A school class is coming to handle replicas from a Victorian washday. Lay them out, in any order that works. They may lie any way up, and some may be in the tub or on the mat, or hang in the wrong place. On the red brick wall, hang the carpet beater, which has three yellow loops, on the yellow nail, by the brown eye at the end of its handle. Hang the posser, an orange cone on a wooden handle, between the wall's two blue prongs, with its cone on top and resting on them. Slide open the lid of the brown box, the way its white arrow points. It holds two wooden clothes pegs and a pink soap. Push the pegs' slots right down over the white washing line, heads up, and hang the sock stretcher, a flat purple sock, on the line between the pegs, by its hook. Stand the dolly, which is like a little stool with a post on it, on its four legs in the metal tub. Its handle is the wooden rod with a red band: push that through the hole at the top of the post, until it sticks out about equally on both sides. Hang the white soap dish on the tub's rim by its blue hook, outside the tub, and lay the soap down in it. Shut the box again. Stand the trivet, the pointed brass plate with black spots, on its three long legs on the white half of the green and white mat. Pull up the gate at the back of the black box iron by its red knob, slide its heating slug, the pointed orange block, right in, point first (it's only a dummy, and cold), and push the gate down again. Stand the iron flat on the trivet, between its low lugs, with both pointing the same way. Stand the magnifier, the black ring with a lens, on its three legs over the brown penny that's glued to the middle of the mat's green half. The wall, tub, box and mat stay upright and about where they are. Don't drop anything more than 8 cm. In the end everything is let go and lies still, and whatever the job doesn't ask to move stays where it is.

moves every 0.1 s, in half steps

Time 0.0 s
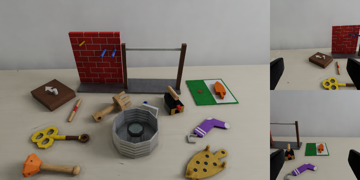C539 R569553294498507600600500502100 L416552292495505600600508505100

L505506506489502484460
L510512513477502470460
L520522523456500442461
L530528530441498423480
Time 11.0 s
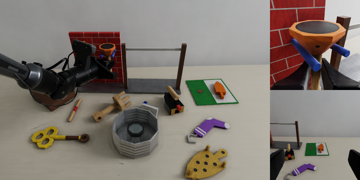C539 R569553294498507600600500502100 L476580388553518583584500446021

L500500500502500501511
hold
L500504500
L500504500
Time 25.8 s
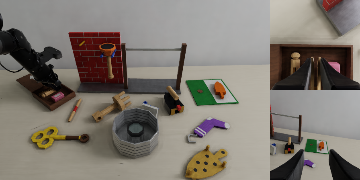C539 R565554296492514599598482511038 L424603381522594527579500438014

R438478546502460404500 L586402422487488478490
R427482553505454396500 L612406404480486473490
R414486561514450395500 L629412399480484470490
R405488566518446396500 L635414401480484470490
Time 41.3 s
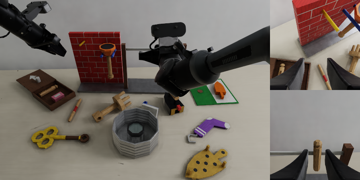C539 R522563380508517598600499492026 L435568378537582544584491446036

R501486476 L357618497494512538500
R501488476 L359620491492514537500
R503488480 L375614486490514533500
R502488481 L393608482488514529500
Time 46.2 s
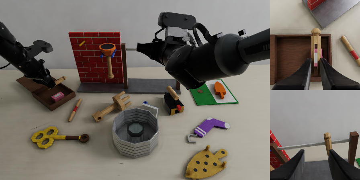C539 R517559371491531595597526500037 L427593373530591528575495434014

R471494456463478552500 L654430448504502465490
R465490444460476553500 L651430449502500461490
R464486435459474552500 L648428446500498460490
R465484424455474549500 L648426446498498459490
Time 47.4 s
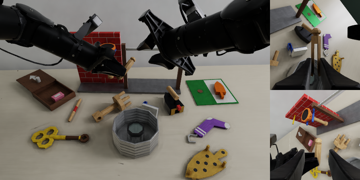C539 R504550345443552564564576495037 L490564344577561520557449436014

R495508504 L513482500500496493490
R496504505 L504488505504496495490
R498502503 L501490508502496497490
R498500503 L501490508
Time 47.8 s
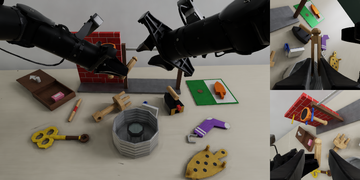C539 R504551345443552563564576495037 L491563344577560520557447437014

R498500503 L501488508
L502488507
L501490506
L502492504
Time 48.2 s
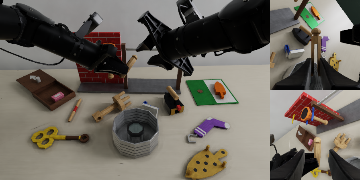C539 R504551346442553563564577495037 L491562344578560521558447438014

L500496503
hold
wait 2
R490510513501500498494
R481518526500500497494
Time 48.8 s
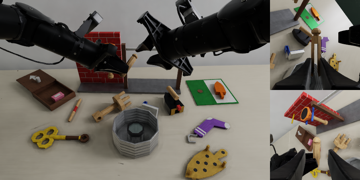C539 R503552347442553562565576495034 L491562345578559521557447438014

R471528536
R463532542
R465528536
R468520529
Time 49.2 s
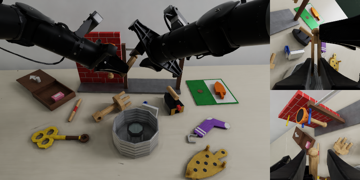C539 R498558353443554562565575494032 L491562345578559521557447437014

R481508516
R488500506
R493498500
R493496500
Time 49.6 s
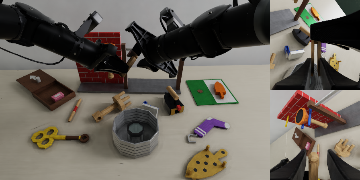C539 R497559355443554562565575494032 L491562345578559521557447437014

R496496499
R496498499
R496498499
hold
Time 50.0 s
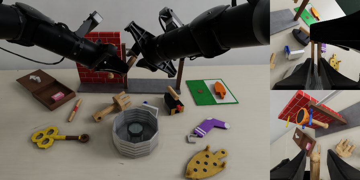C539 R497558355443554562565576494032 L491562345578559521557447437014

hold
hold
hold
R500500500500500500469
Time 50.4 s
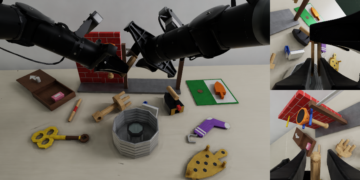C539 R496558355443554562565576495024 L491562345578559521557447437014

R500500500500500500469
R500500500500500500484
R503502500500502500487
R503502500500500500487
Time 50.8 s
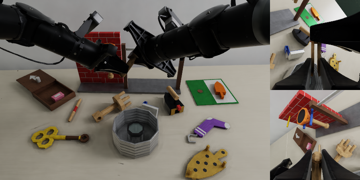C539 R496558355443553563565576495014 L491562345578559521557447437014

R503502500500500500487
hold
hold
hold
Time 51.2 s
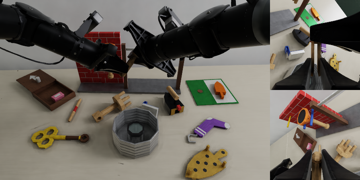C539 R496558355443553563565576495014 L491562345578559522557447437014

hold
hold
hold
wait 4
L500500500500500500517
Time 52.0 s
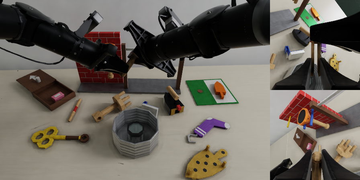C539 R496558355443553563565576495014 L491562345578559522557447437015

L500500500500500500517
L500500500500500500513
R497496500
R496494502
R498494503
R498494503
R498494503 L485490496
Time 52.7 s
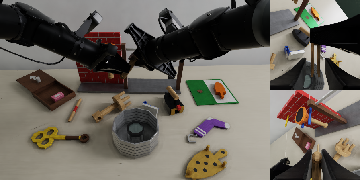C539 R497559354443554562565575494014 L491562345578559522557447437030

R498494503 L472478491
R503480520514504495490 L447466490497498498500
R508468539527508488490 L425462486494496498500
R514450571549516472490 L414494518477480490500
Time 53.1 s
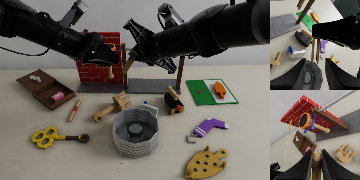C539 R497557357445551566567574498014 L485555345579557524558447438030

R519438594564522458490 L411524551465464484500
R523436610571530446490 L415548573458454476500
R523438615577534435490 L419560581456450472500
R522454607573542427490 L433554569462458474500
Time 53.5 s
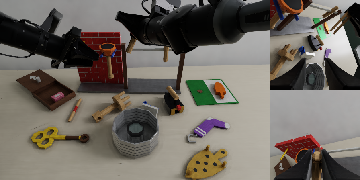C539 R499546376470531590588547513014 L469561356578553532562428469030

R523466595568548426490 L442544557471464478500
R524482568556546432490 L457532540479474484500
R525494544547544441490 L467524530486482489500
R520506523531532458490 L481516518492490494500
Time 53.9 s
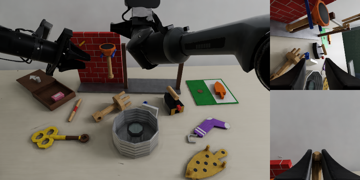C539 R502546388499507600600509500014 L462565362577551538559420486030

R513514510519520474490 L490512510495494496500
R506508502511508488490 L495510506
R504498501506504495490 L496510505
R503492500 L495510504
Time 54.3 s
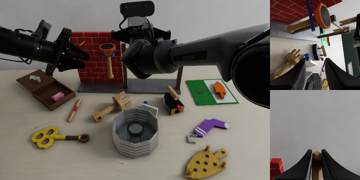C539 R503548389505502600600501495014 L462566363577550539558420488030

R501492498 L496512502
R501494498 L496510502
R501494498 L497506500
R501494498
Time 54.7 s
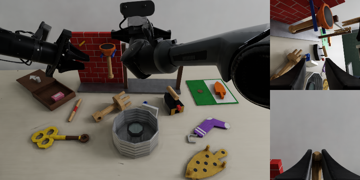C539 R503547389505501600600501495014 L461567363577550539558419489030

hold
hold
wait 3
R499506502
R497512500
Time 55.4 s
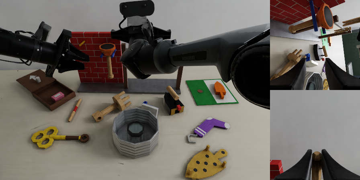C539 R503547389506501600600500494014 L461567363577550539558419489030

R497518500502498501490
R497516500
R498512499
R501512498
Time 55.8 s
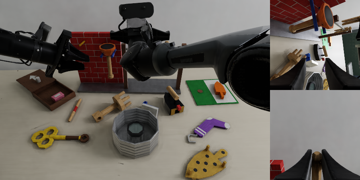C539 R502548389505499600600502495014 L461567363577550539558419489030

R504512498
R503514500
R503514500
R503510500
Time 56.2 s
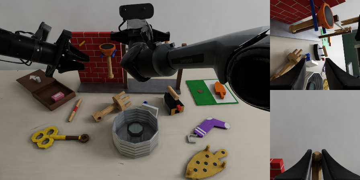C539 R502548389505500600600501495014 L461567363577550539558419489030

R503508500
R501504498
hold
hold
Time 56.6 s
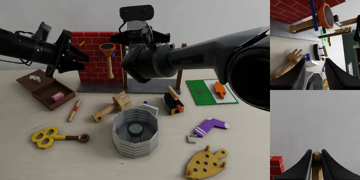C539 R502549389505500600600501495014 L461567363577550539558419489030

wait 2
R500502500
R500506500
R500510500
R499514502
R499514502
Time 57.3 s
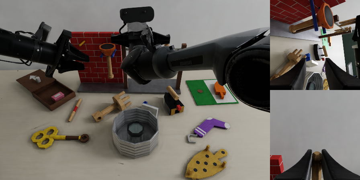C539 R502551389505500600600501495014 L461567363577550539558419489030

R502514501
R502510501
R500506500
hold
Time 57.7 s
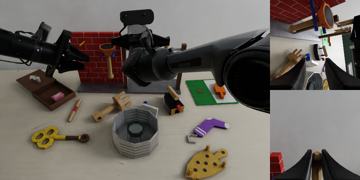C539 R502552389504500600600501496014 L461567363577550539558419489030

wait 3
R499516502
R499530502
R499526502
R500528500
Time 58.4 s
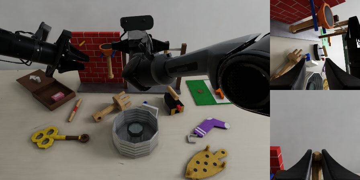C539 R502556389505500600600501495014 L461567363577550539558419489030

R500522500
R498520499
R497518500
R499516502
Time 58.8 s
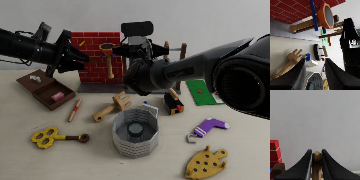C539 R502559389505500600600501495014 L461567363577550539558419489030

R500516500
R498516499
R500516500
R500510500
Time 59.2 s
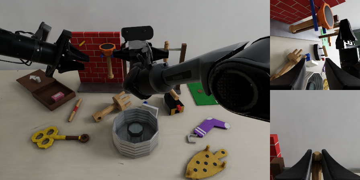C539 R503562389505500600600501495014 L461567363577550539558419489030

R498504499
hold
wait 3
R500500500500498500514
R500500500500498500513
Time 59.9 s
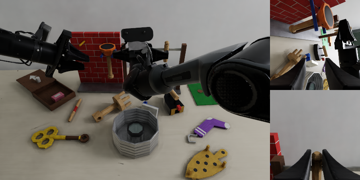C539 R502563389504500600600501496021 L461567363577550539558419489030

R500500500500500500510
hold
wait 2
R498498479
R498500456
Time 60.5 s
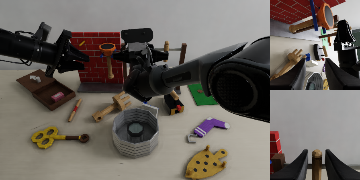C539 R502563387504500600600500496026 L461567363577550539558419489030

R496498429493490512500
R492492414485480524500
R493498430462464547500
R489508449441450561500
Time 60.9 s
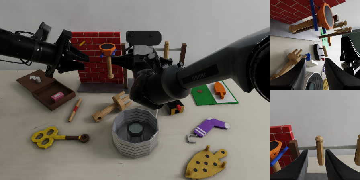C539 R501562374490513599598517508026 L461567363577550539558419489030

R503540450418456566500
R523566442403466559500
R551594423391486545500
R562602414393496532500
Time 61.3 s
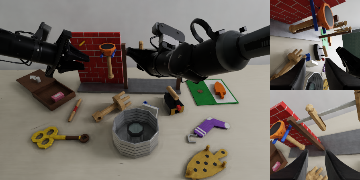C539 R505572365465553577585552503026 L461567363577550539558419489030

R553580430420502517500
R575576424420520507500
R602582414412532497500
R633580403408546486500
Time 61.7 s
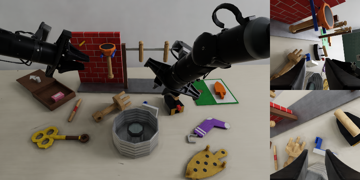C539 R518585351469583547581549467026 L461567363577550539558419489030

R646570400411554478500
R637552408425554473500
R628542416434552471500
R589536442455538476500
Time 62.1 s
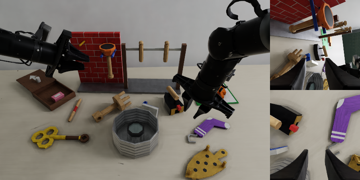C539 R539594336491598515570517431026 L461567363577550539558419489030

R558536463470526483500
R529526482484512491500
R514514491491506496500
R511506496494502498500
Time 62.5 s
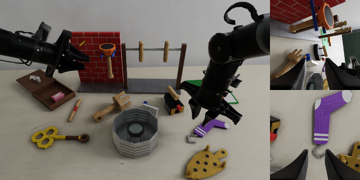C539 R543597333497600508566508425026 L461567363577550539558419489030

R510504497
R510502497
R508502496
R505502496
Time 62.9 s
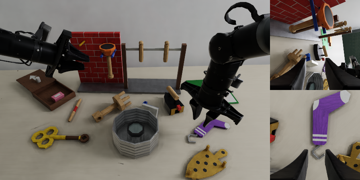C539 R544597333497600507566507425026 L461567363577550539558419489030

R504502498
hold
hold
hold
hold
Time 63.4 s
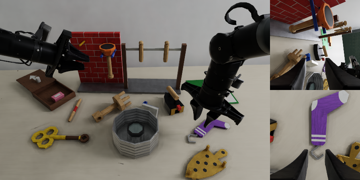C539 R544598333498600506565506425026 L461567363577550539558419489030

R502518501498500499521
R503536500497502498521
R502554501497502498509
R500564503496502499500
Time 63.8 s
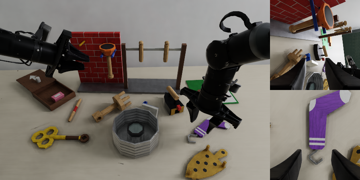C539 R544603333499600503566503425046 L461567363577550539558419489030

R500560500
R500552497496502499500
R500532497
R500518497
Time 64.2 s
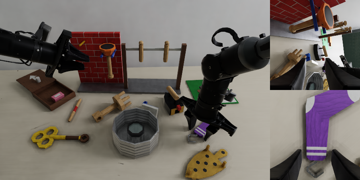C539 R545610332500600501566501425046 L461567363577550539558419489030

R498506499
hold
hold
R498504499
R500504497
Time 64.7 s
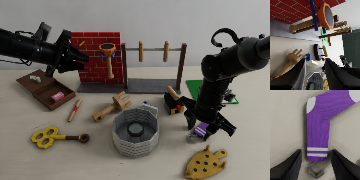C539 R544611333500600501566501424046 L461567363577550539558419489030

R500504497
R501502496
hold
hold
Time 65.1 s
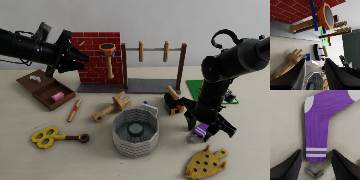C539 R545611332500600501565501424046 L461567363577550539558419489030

hold
hold
hold
R499500502500500500460
R499500502500500500460
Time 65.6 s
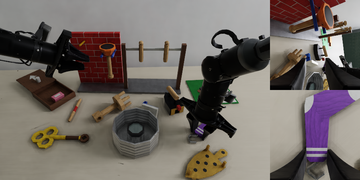C539 R545611332500600501565501424030 L461567363577550539558419489030

R500500500500500500470
R500500500500500500472
R499500502500500500472
R499500502500498500472
R497474500502498501490 L497526500505502516500
R496450499503496502490 L492552497512504534500
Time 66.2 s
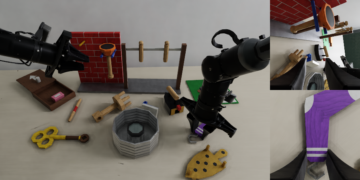C539 R545610332500600502565501424029 L460569364575552540561422488030

R477422508512468507490 L482586494524512561500
R456404515518438509490 L476606489533520582500
R436402522526412509490 L468598489543530595500
R423406522530396510490 L462586494550536600500
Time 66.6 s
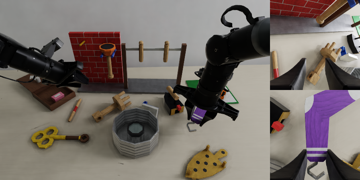C539 R540598335494599509582510444029 L457584361556571542583450473030

R421408518532392507490 L463558502555542599500
R421408515536390505490 L467538508558546596500
R420404513542392501490 L479512512561552591500
R423402509546392499490 L490494517564556588500
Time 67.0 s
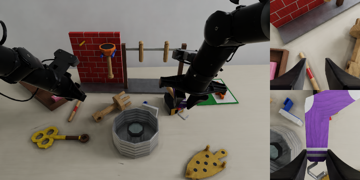C539 R527584337480596520598518511029 L451594361525579556580516442030

R430406507544404498490 L510472517566560585500
R437412507541416498490 L525458516567564581500
R451430505533438500490 L550442510571566576500
R462446501526454499490 L566432505573570570500
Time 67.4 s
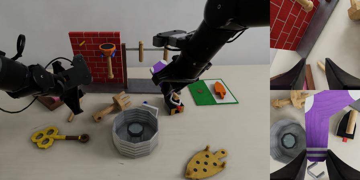C539 R519573338470592527583510555029 L454590362516565575537566435030

R476464499516474502490 L590422490575572564500
R484474501510486503490 L607416478578576559500
R489478502508494503490 L625412454581578551500
R490482503505496504490 L637408435582580544500
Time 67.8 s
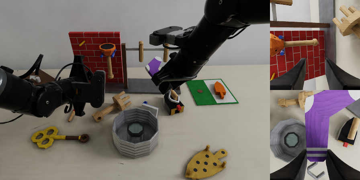C539 R518571338469591528578508562029 L469580358533540586487592463030

R490482503 L642408412579578535500
R490484503 L641410396577576528500
R492484504 L625422394568568519500
R493488502 L610432397560560510500
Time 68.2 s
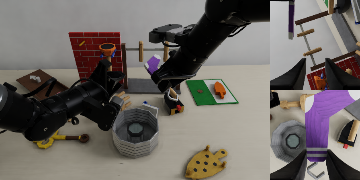C539 R517570338467590529578508562029 L490569344562515577465593510030

R496494502 L585450431540542503500
L566464462526526499500
L542480484511514498500
L525488494507508498500
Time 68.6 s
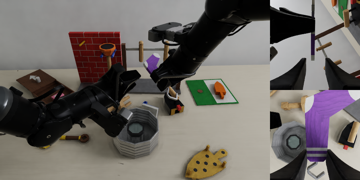C539 R516569338467590529577508563029 L498564338572507569465590527030

L516492495504506498500
L515494494502506497500
L515494494502506497500
L515494494502506497500
